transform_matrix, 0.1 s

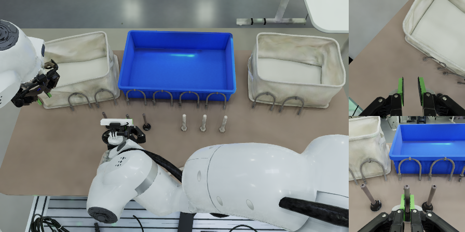R 410 172 79, 91 0 -41, 0 -100 1, 8. L 438 411 190, 26 26 -93, 71 -70 0, 27. Camera -1 0 853, 49 3 -87, 2 -100 -2
right matrix: 0.412 0.004 0.911 0.410 0.011 -1.000 0.000 0.172 0.911 0.010 -0.412 0.079; gripper: 0.008
left matrix: 0.656 0.709 0.258 0.438 0.660 -0.705 0.259 0.411 0.366 0.000 -0.931 0.190; gripper: 0.027

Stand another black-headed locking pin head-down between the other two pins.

right matrix: 0.357 0.004 0.934 0.419 0.009 -1.000 0.001 0.177 0.934 0.008 -0.357 0.082; gripper: 0.000
left matrix: 0.655 0.710 0.257 0.438 0.661 -0.704 0.259 0.411 0.365 0.001 -0.931 0.190
